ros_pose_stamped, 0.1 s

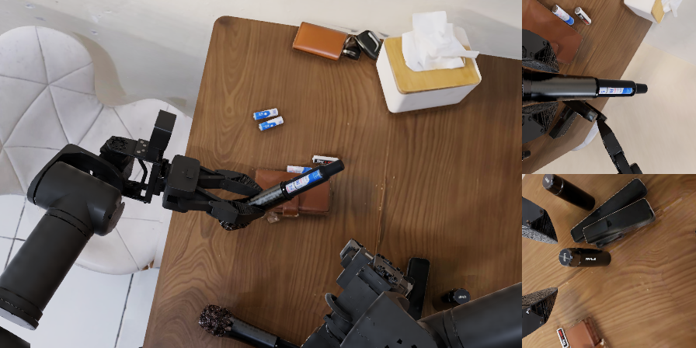R 334 -207 140, 35 -23 -91, 56 83 0, 57. L 426 -8 108, -11 -97 -23, -88 -1 48, 38. Camera 177 -31 1041, 31 3 -95, 8 -100 0
right_pose: {position: {x: 0.3339, y: -0.2071, z: 0.1396}, orientation: {x: 0.287, y: 0.933, z: -0.062, w: 0.207}}
right_gripper: {position: 0.0571}
left_pose: {position: {x: 0.4257, y: -0.0079, z: 0.1084}, orientation: {x: 0.653, y: -0.433, z: 0.284, w: 0.553}}
left_gripper: {position: 0.0377}

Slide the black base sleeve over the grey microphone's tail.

right_pose: {position: {x: 0.3274, y: -0.2140, z: 0.1345}, orientation: {x: 0.281, y: 0.935, z: -0.061, w: 0.208}}
right_gripper: {position: 0.0584}
left_pose: {position: {x: 0.4241, y: -0.0051, z: 0.1087}, orientation: {x: 0.654, y: -0.432, z: 0.285, w: 0.552}}
left_gripper: {position: 0.0000}
